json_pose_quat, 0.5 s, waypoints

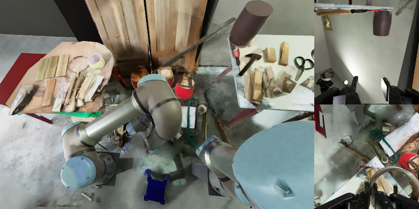R 378 -532 980, 2 -2 -100, 68 74 0, 7. L 391 -37 666, 57 -73 38, 79 62 0, 44. Camera 79 0 1292, 38 6 -92, 7 -100 -4
{"right": {"position": [0.378, -0.532, 0.980], "rotation": [0.016, 0.362, 0.932, -0.007], "gripper": 0.007}, "left": {"position": [0.391, -0.037, 0.666], "rotation": [0.746, 0.245, 0.501, -0.363], "gripper": 0.044}}

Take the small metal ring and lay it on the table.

{"right": {"position": [0.376, -0.549, 0.993], "rotation": [0.041, 0.355, 0.934, -0.015], "gripper": 0.000}}
